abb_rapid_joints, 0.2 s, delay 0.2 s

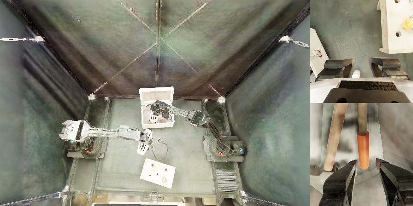R joints -29 42 -25 20 74 154, 194 31 43, -29 13 -95, -94 13 31, 32. L joints -1 3 8 -3 63 19, -16 46 187, -5 -26 -96, -94 33 -4, 28. Camera -175 8 1137, 44 0 -90, 2 -100 1
T_ROB_R: MoveAbsJ [-29.4,42.0,-24.6,19.7,74.1,153.9], vmax, fine, tool0;
T_ROB_R: g_MoveTo 31.5;
T_ROB_L: MoveAbsJ [-1.0,3.1,8.2,-3.4,62.7,19.4], vmax, fine, tool0;
T_ROB_L: g_MoveTo 27.9;

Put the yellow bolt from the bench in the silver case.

T_ROB_R: MoveAbsJ [-29.4,38.6,-30.7,19.1,82.9,157.0], vmax, fine, tool0;
T_ROB_R: g_MoveTo 32.7;
T_ROB_L: MoveAbsJ [-6.3,0.9,9.1,1.4,61.2,0.7], vmax, fine, tool0;
T_ROB_L: g_MoveTo 31.3;
